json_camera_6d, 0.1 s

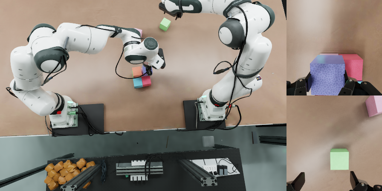R 192 -556 1214, 0 20 98, -85 -52 11, 89. L 29 -179 1182, -1 21 98, 15 97 -21, 59. Camera 1242, 0 -20 -98
{"right": {"position": [0.192, -0.556, 1.214], "rotation": [-0.533, 0.829, -0.168, -0.846, -0.523, 0.105], "gripper": 0.089}, "left": {"position": [0.029, -0.179, 1.182], "rotation": [0.988, -0.147, 0.047, 0.154, 0.966, -0.210], "gripper": 0.059}}

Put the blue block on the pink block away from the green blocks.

{"right": {"position": [0.192, -0.556, 1.214], "rotation": [-0.533, 0.829, -0.168, -0.846, -0.523, 0.105], "gripper": 0.089}, "left": {"position": [0.016, -0.178, 1.189], "rotation": [0.988, -0.152, 0.034, 0.156, 0.968, -0.194], "gripper": 0.019}}
